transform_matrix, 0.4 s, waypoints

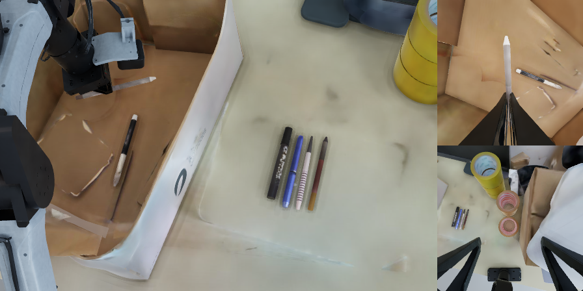R 274 -352 310, 50 1 -87, 0 -100 -1, 98. L 459 303 93, 3 -18 -98, -96 -27 2, 7. Camera 0 -1 855, 41 12 -90, 5 -99 -11
right matrix: 0.867 -0.003 0.498 0.274 -0.006 -1.000 0.005 -0.352 0.498 -0.007 -0.867 0.310; gripper: 0.098
left matrix: 0.272 -0.962 0.029 0.459 -0.946 -0.273 -0.175 0.303 0.177 0.020 -0.984 0.093; gripper: 0.007

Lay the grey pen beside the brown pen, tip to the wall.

right matrix: 0.867 -0.003 0.498 0.274 -0.007 -1.000 0.005 -0.352 0.498 -0.008 -0.867 0.310
left matrix: 0.426 -0.880 0.212 0.442 -0.870 -0.462 -0.169 0.259 0.247 -0.112 -0.963 0.199; gripper: 0.000
